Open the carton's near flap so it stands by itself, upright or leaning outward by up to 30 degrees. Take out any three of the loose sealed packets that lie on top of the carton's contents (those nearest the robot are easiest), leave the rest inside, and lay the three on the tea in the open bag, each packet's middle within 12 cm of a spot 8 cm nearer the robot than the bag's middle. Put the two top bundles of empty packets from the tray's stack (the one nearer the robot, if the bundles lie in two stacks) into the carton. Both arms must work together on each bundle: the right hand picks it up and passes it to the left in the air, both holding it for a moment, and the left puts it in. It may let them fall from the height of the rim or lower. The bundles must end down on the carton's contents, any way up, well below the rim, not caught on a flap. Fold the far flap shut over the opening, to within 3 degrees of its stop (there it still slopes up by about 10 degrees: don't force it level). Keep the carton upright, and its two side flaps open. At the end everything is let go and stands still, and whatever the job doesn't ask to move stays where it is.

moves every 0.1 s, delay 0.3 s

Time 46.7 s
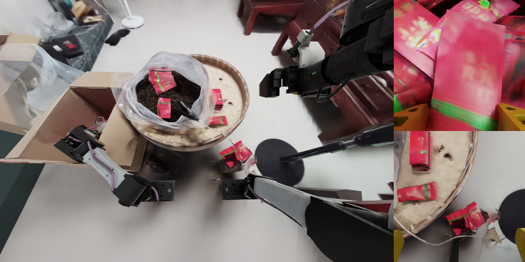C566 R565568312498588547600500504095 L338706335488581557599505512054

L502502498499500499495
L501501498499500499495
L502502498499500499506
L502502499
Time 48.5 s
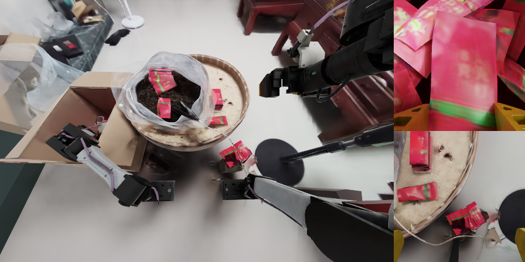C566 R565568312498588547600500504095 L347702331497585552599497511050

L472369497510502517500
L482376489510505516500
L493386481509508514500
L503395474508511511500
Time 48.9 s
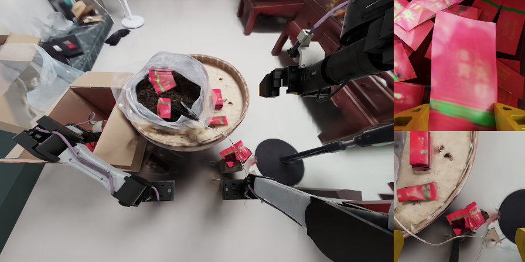C566 R565568312498588547600500504095 L353682323501587549599492514049

L508399471507513511500
L514400473507515511500
L522400475507517511500
L534406488508520510500
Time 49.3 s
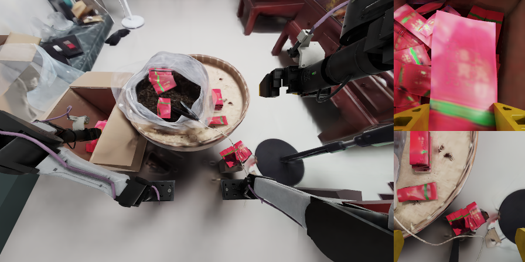C566 R565568312498588547600500504095 L355655314500586551599494510049

L545413498507523509500
L558424513507526508500
L565432524507527507500
L572438533507529507500
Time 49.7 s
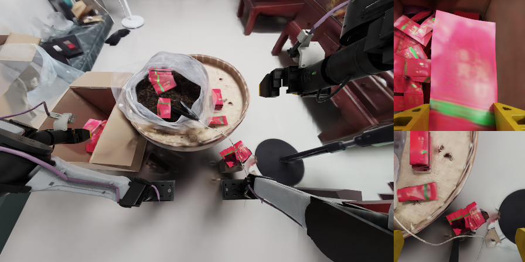C566 R565568312498588547600500504095 L364632304506585552600495498049

L571439534508528506500
L569441533509526506500
L568442532509525506500
L567446537510524507500
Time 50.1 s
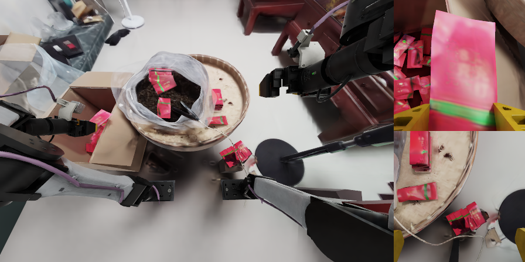C566 R565568312498588547600500504095 L385617309520585549596493473049

L567448541511523507500
L565455546512521507500
L564461549513518506500
L562469552513516505500
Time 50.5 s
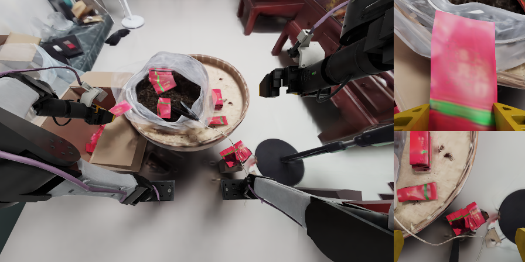C566 R565568312498588547600500504095 L410608317535585540585489448049

L560475556513514505500
L556480560513513504500
L554484562513512504500
L548484559514510503500
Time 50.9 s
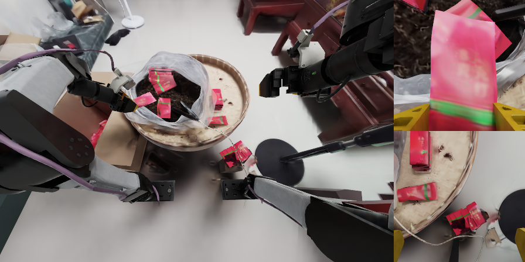C566 R565568312498588547600500504095 L435604328544585530570488430049

L544481555515509503500
L535481549515508503506
L529481545515507502500
L522489539515505502500
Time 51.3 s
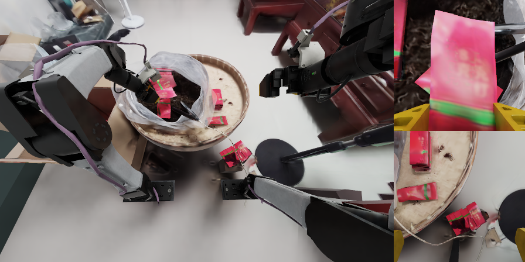C566 R565568312498588547600500504095 L456608341549585521558487420049

L518495534515504502500
L510501529515503502500
L504506525515502501500
L500506521514501501500
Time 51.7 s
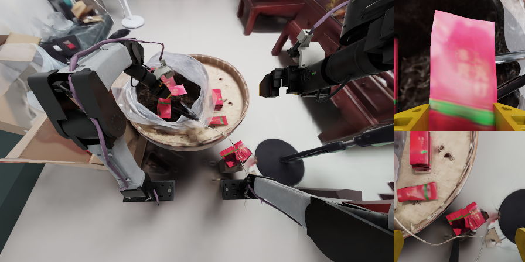C566 R565568312498588547600500504095 L466611348550585518552487416049

L499502521514501501500
L499491524515501501500
L499483524516501501500
L499479523515501501500
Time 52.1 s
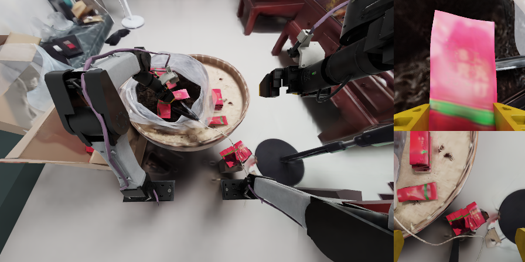C566 R565568312498588547600500504095 L469620349550585517551486415048

L499479521514501501500
L499478521514501501500
L499478520514501501500
L499479519514501501500
